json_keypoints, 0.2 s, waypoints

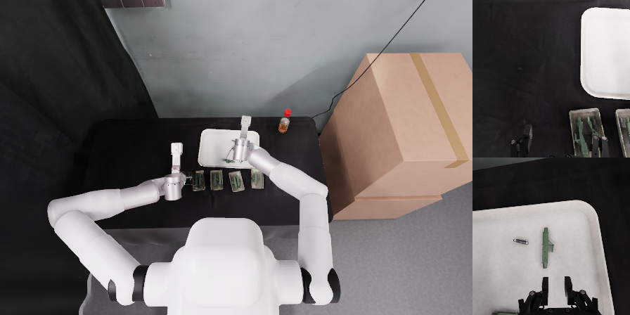R 605 -67 59, 49 -7 -87, -14 -99 0, 21. L 461 206 93, 58 5 -81, 8 -100 0, 70. Camera -4 -22 1184, 45 -1 -90, 1 -100 1
{"right": {"points": [546.4, -58.5, 163.0, 607.8, -46.2, 58.6, 602.1, -87.2, 58.6]}, "left": {"points": [390.6, 200.2, 190.1, 464.1, 161.5, 92.7, 457.0, 250.7, 92.9]}}

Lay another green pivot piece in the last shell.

{"right": {"points": [562.3, -52.3, 159.7, 624.0, -40.6, 55.2, 617.4, -82.3, 55.2]}, "left": {"points": [391.0, 199.9, 190.5, 464.4, 160.9, 92.9, 456.9, 250.8, 93.0]}}
